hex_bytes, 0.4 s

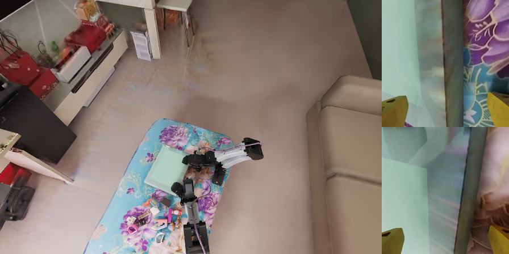R -16 1227 479, -56 80 22, 76 60 -24, 73. L -72 1232 317, -39 77 50, 75 58 -31, 73. Camera 1269, 0 84 54, 100 0 0

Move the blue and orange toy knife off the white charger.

8D46EF6337F892098137D8756EC6A779B7446AC37C
